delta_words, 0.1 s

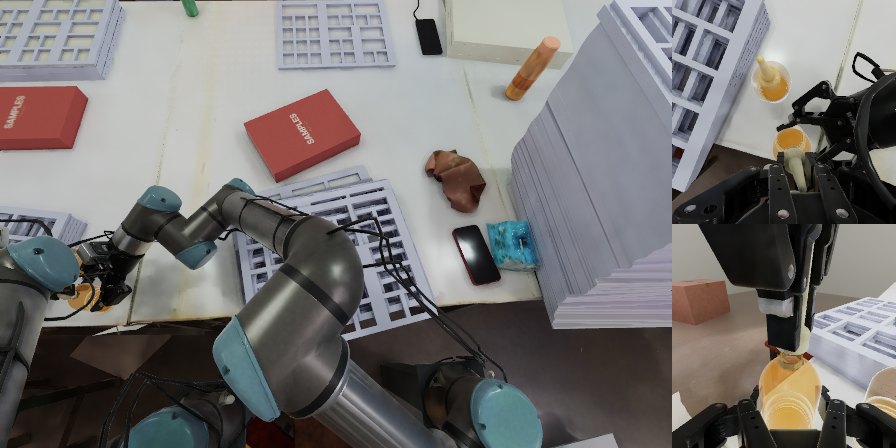R -548 748 110, -64 47 -61, -70 -1 72, 60. L -549 664 109, 0 100 0, 95 0 30, 26. Camera 804, 4 93 38, 100 -4 0

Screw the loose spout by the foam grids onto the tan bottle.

R close 39 L up 5 away 1 ccw 27 close 26
